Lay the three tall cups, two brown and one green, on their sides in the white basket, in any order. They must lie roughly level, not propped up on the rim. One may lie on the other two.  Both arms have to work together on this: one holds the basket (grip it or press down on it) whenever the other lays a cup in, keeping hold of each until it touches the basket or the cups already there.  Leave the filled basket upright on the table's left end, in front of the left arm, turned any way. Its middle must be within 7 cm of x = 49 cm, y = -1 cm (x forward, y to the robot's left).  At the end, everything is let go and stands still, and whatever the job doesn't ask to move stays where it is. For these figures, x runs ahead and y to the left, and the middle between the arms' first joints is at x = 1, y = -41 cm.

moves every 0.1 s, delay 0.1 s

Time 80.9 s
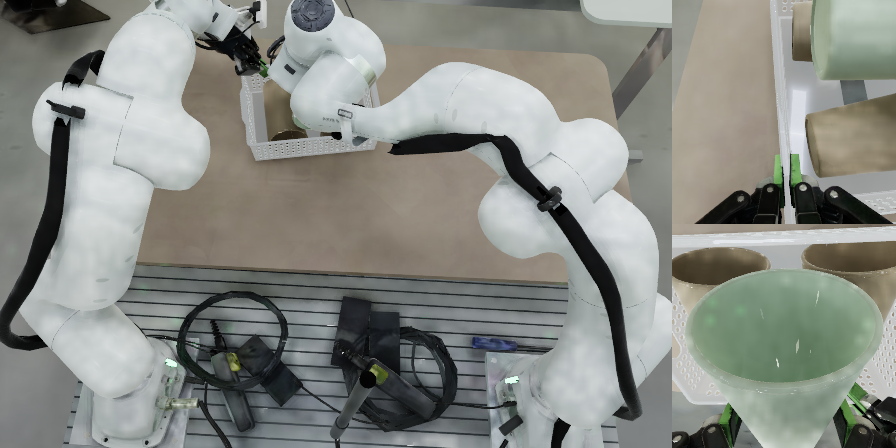C564 R489755455496594535401501487075e573669348 L465767473558582500510493401008e432667363

R499522501499500500490
R499521501
R500523501
R499522501
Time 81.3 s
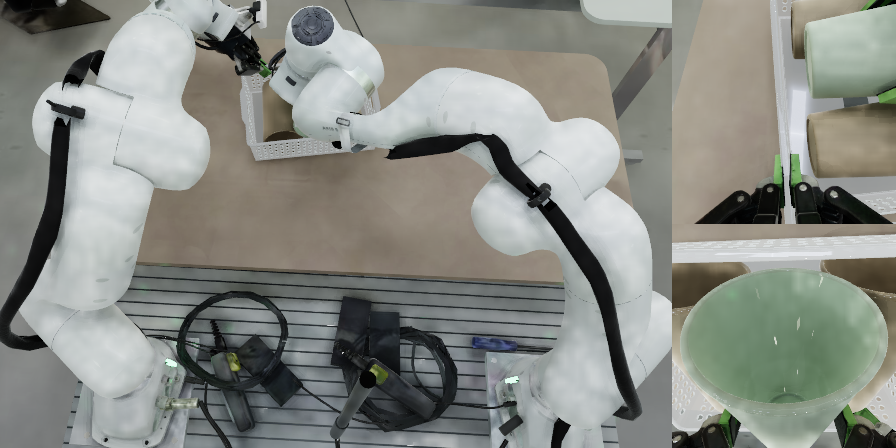C564 R489764456496594534401501487075e572671350 L465767473558582500510493401008e432667363

R500521501
R500518501
R500518501
R499513501
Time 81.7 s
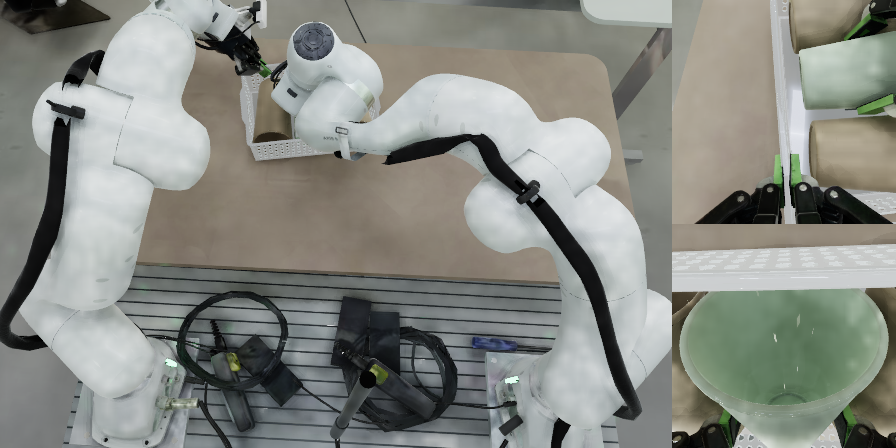C564 R489772456496594534401500487075e570674351 L465767473558582500510493401008e432667363

R499509500
R500507500
R500505500
R500504500
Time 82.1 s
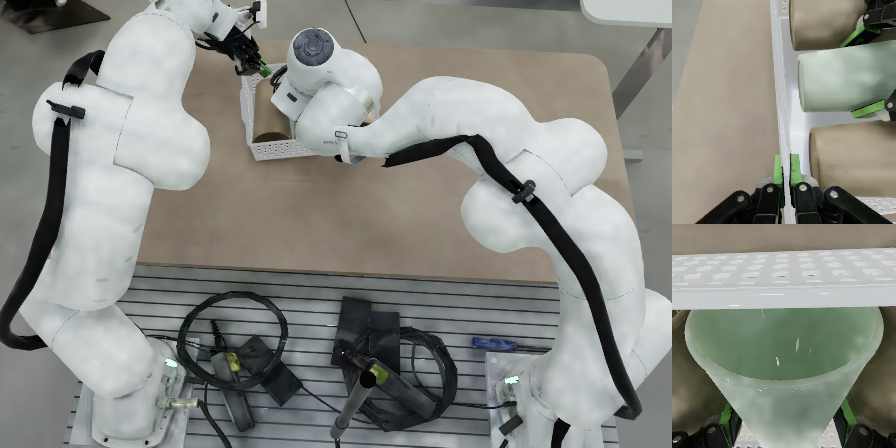C564 R489773456496594535401500487075e570674352 L465767473558582500510493401008e432667363

R500504500
R500504500
R500504500
R500504500
R500504500
R500503500500500500514
R500502500500500500508
R500500500500500500508
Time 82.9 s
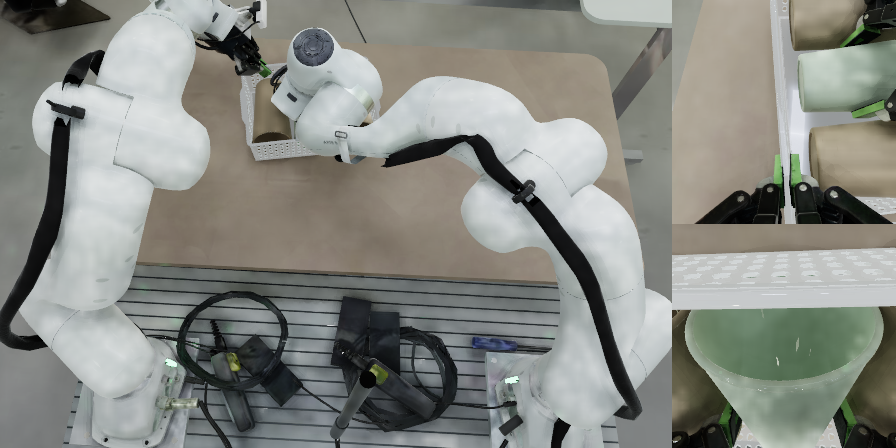C564 R489774456496594534401500487078e570674352 L465767473558582500510493401008e432667363

R500497501
R501489498
R501484495
R503475491
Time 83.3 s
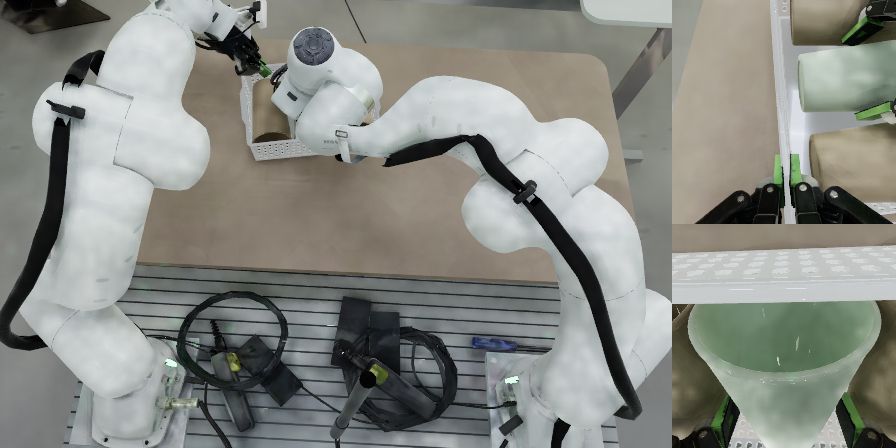C564 R489771455496594535401500487083e571672350 L465767473558582500510493401008e432667363

R504470489
R509463487 L497501499
R512459487 L492501498
R518461490 L485501497
